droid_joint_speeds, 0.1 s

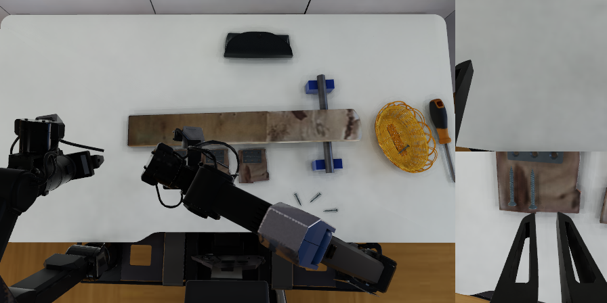R joints 65 136 -127 61 -3 64, 212 105 75, 21 28 -94, 4 -96 -28, 15. L joints -5 84 -66 57 5 -16, 221 328 121, 25 5 -97, 21 -98 0, 94. Camera 151 2 840, 14 1 -99, 3 -100 0

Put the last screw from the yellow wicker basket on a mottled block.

[-0.01, -0.03, 0.04, -0.03, 0.00, -0.01, 0.83, 0.00, 0.00, 0.00, 0.00, 0.00, 0.00, 0.03]
